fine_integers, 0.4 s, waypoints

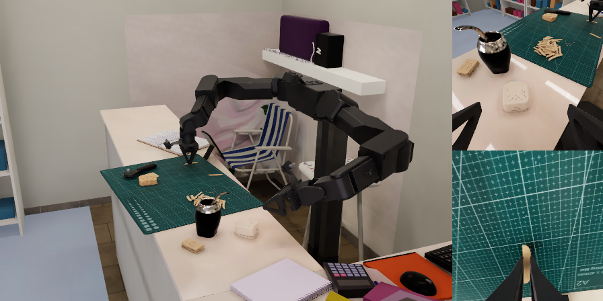R 482 -171 22, -2 -1 -100, -3 -100 1, 7. L 397 493 126, 58 -69 -43, -77 -64 0, 99. Camera 982 1689 772, -32 -88 -34, -94 34 0
48220,-17050,2231,31310,-524,-385,688,39704,49275,12611,21123,-9845,13320,9945

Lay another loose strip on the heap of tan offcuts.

48531,-16406,5439,31417,-217,-7,136,39711,49297,12603,21127,-9830,13320,10000
